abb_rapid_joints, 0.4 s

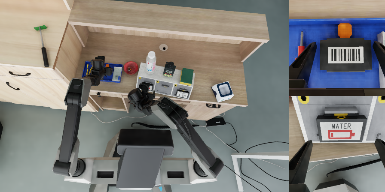R joints 47 147 -83 -17 -48 38, 426 -35 64, 78 -17 -60, -20 -98 1, 89. L joints -9 156 -105 -14 3 0, 598 238 29, 71 -7 -70, -10 -99 0, 83. Camera 54 -10 1018, 33 -1 -94, 0 -100 1
T_ROB_R: MoveAbsJ [47.5,147.1,-83.3,-17.5,-47.9,38.0], vmax, fine, tool0;
T_ROB_R: g_MoveTo 89.3;
T_ROB_L: MoveAbsJ [-8.6,156.5,-105.0,-14.1,3.3,-0.4], vmax, fine, tool0;
T_ROB_L: g_MoveTo 83.1;

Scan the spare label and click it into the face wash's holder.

T_ROB_R: MoveAbsJ [48.8,144.9,-81.5,-17.5,-48.7,39.3], vmax, fine, tool0;
T_ROB_R: g_MoveTo 89.9;
T_ROB_L: MoveAbsJ [-8.4,157.7,-107.4,-12.0,2.6,-0.3], vmax, fine, tool0;
T_ROB_L: g_MoveTo 78.2;
